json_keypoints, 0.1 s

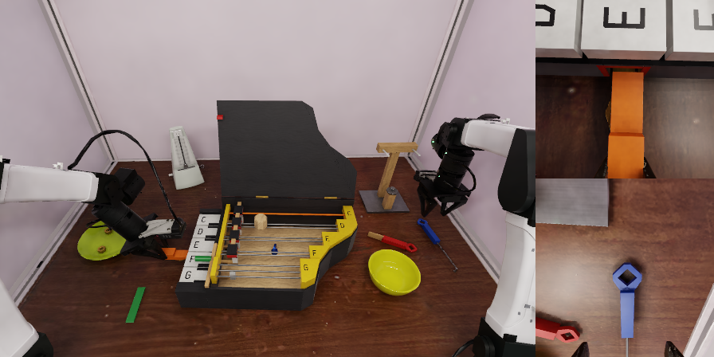R 382 -467 72, -6 0 -100, 6 -100 0, 53. L 286 252 41, -4 -51 -86, -100 5 1, 22. Camera -163 -8 630, 78 -1 -62, -2 -100 -1
{"right": {"points": [389.2, -467.0, 191.9, 379.8, -430.7, 72.3, 384.1, -503.2, 72.0]}, "left": {"points": [290.3, 313.0, 144.7, 265.2, 253.2, 41.6, 306.7, 251.1, 41.1]}}

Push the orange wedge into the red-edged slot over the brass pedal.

{"right": {"points": [389.0, -467.0, 191.9, 379.7, -430.5, 72.3, 384.0, -503.5, 72.0]}, "left": {"points": [289.5, 308.5, 145.1, 276.3, 248.6, 41.5, 296.2, 247.6, 41.4]}}
